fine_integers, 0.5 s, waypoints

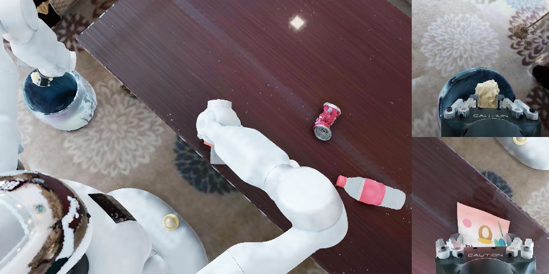R 436 32 510, 13 11 -99, -65 76 0, 75. L 182 652 369, -24 44 -86, 72 68 15, 29. Camera 177 -161 1765, 18 17 -97, 69 -72 0
43587,3176,50987,-10237,27961,841,7500,18195,65169,36864,-10233,-24973,-4642,2914

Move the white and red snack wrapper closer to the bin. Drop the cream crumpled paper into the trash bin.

43585,3283,50592,-10247,27914,881,4403,18768,65485,35426,-10396,-25042,-4678,1802
